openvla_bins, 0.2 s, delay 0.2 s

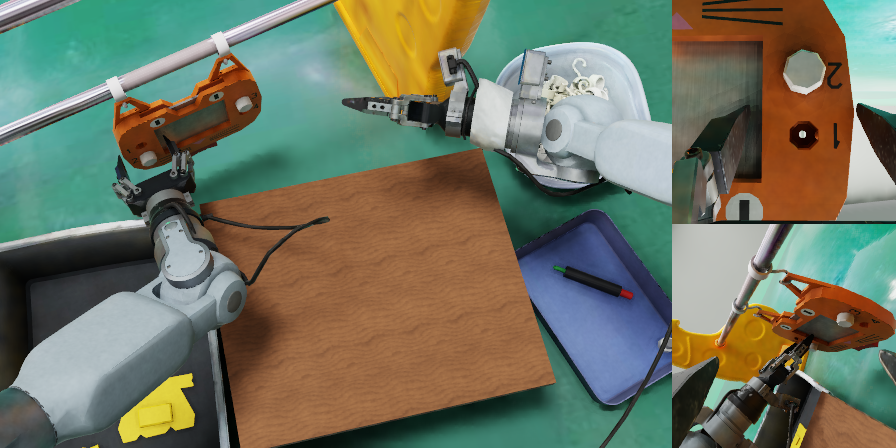R 19 -160 998, -97 -16 20, 23 -16 96, 100. L -276 -106 1101, -40 -63 66, -89 43 -13, 67. Camera 1193, 0 -35 -94

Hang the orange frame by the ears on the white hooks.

128 128 128 128 128 128 252 129 131 127 128 128 128 181
